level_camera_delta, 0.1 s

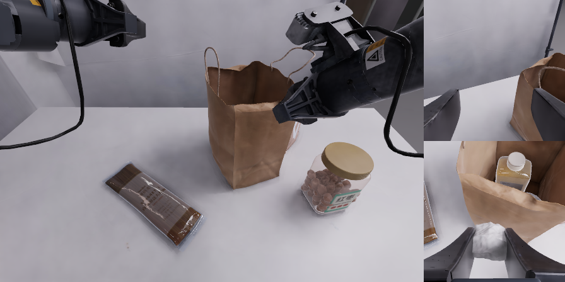R 117 185 277, -38 72 58, 84 1 54, 25. L -147 85 367, 36 35 87, 92 -1 -38, 61. Camera 479, -1 67 74, 100 2 0

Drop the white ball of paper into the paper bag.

R490466537507502504489 L500500500500500500501
